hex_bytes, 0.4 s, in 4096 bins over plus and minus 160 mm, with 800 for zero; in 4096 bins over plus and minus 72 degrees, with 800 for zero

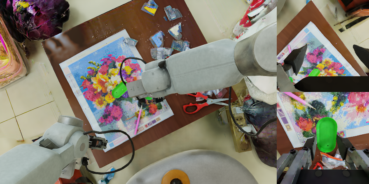R 57 999 133, 1 100 0, -27 0 96, 39. L -171 925 -34, 0 100 0, -97 0 22, 92. Camera 1045, 0 99 14, 100 0 0

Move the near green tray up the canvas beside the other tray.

8E48848118007FF7F4FFF800800800800800800000
